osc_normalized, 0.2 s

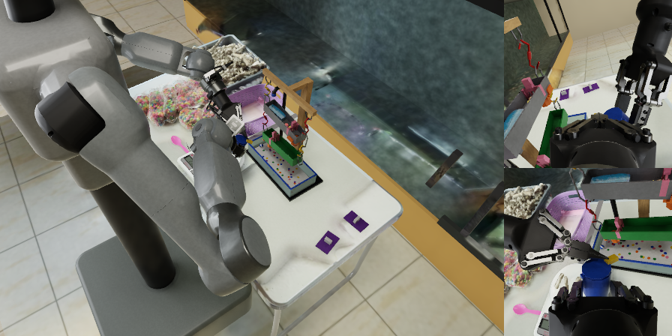R 388 -6 192, 47 44 -77, 32 -89 -32, 45. L 424 -15 219, 10 -86 -51, -97 2 -23, 0. Camera -15 -706 1059, 35 53 -77, 83 -55 0

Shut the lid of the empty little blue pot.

[0.000, 0.000, 0.000, 0.000, 0.000, 0.000, 1.00, -0.014, 0.004, -0.021, 0.000, 0.000, 0.000, 1.00]
